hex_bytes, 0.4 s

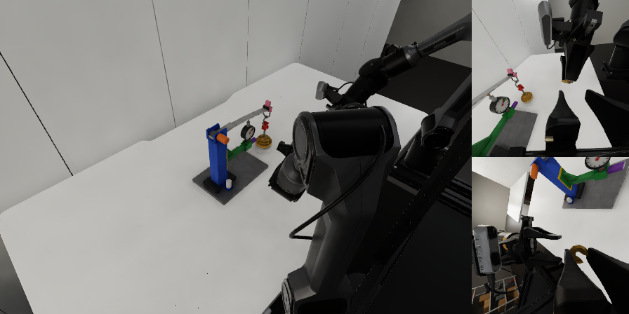R 222 494 596, -66 60 -46, 22 74 64, 29. L 196 495 548, 40 32 86, 87 17 -47, 42. Camera 686, 0 69 72, 100 0 0

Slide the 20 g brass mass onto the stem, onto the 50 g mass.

800800800800800800FFF81A7F48E581F82F7E094B
